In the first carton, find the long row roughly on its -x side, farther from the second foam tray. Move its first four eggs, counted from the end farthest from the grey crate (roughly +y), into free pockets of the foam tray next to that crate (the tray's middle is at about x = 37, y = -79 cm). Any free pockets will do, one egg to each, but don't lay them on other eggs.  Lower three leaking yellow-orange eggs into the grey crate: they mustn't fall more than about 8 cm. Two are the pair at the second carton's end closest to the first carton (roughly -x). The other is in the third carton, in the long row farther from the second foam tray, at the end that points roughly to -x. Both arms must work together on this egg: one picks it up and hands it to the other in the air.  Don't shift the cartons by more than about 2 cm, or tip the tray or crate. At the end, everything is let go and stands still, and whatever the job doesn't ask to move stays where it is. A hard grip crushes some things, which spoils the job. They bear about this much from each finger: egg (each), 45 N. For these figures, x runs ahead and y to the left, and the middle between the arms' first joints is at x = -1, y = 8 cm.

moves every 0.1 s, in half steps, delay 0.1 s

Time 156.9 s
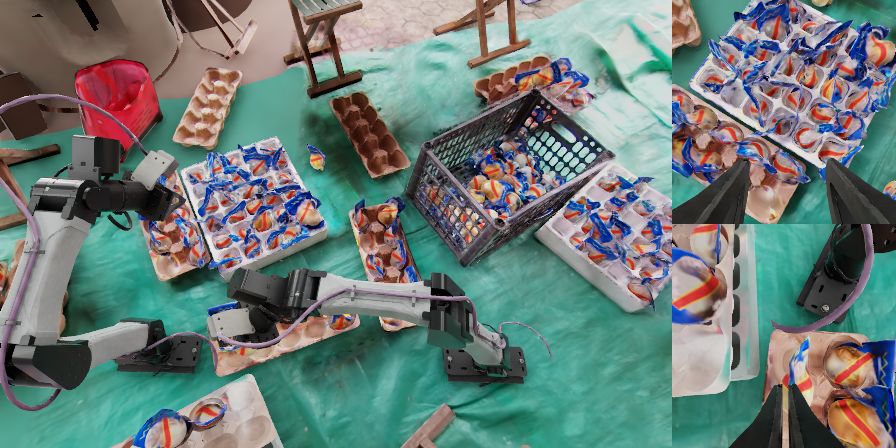C562 R452702285443575466455505589003 L413671356532580550586498448046

R536366534507516530500
R519364531507514533500
R531362537507518533500
R538364542508520531500
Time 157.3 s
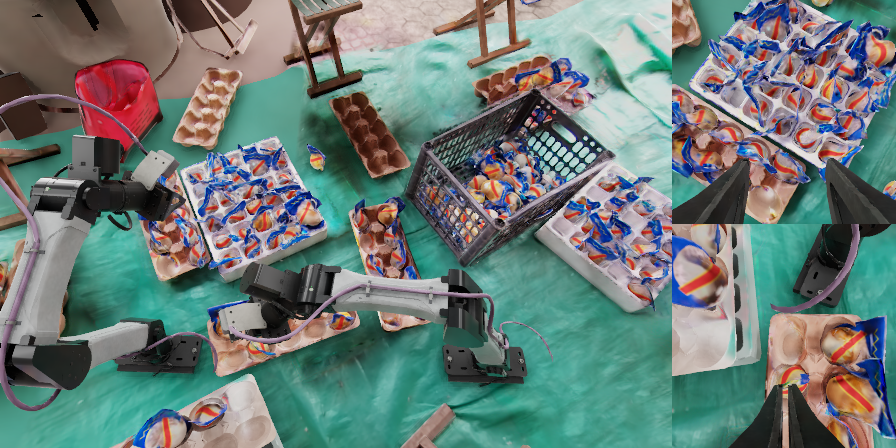C562 R458699287443576469459506591003 L413671356532580550586498448046

R539378537508518528500
R543372542508520531500
R552374545509522530500
R563378548508524528500
